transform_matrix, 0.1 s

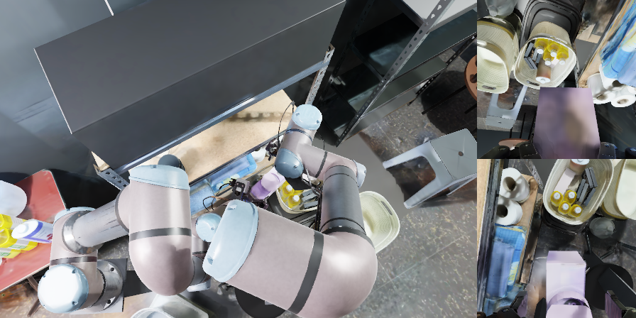R 359 -309 60, -12 13 -99, -76 -65 1, 87. L 294 -238 -22, 50 -58 -64, 75 66 0, 55. Camera 14 -145 1057, 36 -2 -93, -5 -100 0
right matrix: 0.644 -0.756 -0.116 0.359 -0.746 -0.654 0.125 -0.309 -0.171 0.006 -0.985 0.060; gripper: 0.087
left matrix: -0.422 0.754 0.503 0.294 0.483 0.657 -0.579 -0.238 -0.767 -0.002 -0.642 -0.022; gripper: 0.055

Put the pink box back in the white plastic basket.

right matrix: 0.643 -0.757 -0.117 0.358 -0.747 -0.653 0.126 -0.309 -0.172 0.007 -0.985 0.057; gripper: 0.088
left matrix: -0.423 0.753 0.504 0.294 0.482 0.658 -0.579 -0.238 -0.767 -0.002 -0.641 -0.022; gripper: 0.015
